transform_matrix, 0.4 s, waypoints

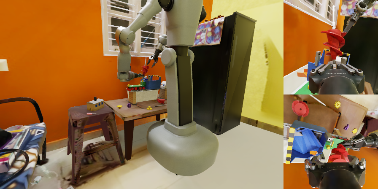R 334 49 397, 29 39 -88, -31 90 30, 87. L 342 120 302, 32 -94 -8, -93 -33 14, 10. Camera -814 885 450, 81 -53 -25, -54 -84 1
right matrix: -0.908 -0.306 0.287 0.334 -0.182 0.904 0.388 0.049 -0.378 0.300 -0.876 0.397; gripper: 0.087
left matrix: 0.157 -0.934 0.321 0.342 -0.034 -0.330 -0.943 0.120 0.987 0.137 -0.084 0.302; gripper: 0.010

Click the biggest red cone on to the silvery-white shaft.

right matrix: -0.871 -0.416 0.262 0.261 -0.332 0.891 0.310 -0.007 -0.363 0.183 -0.914 0.258; gripper: 0.088
left matrix: 0.157 -0.934 0.320 0.342 -0.034 -0.329 -0.944 0.120 0.987 0.137 -0.083 0.302; gripper: 0.000
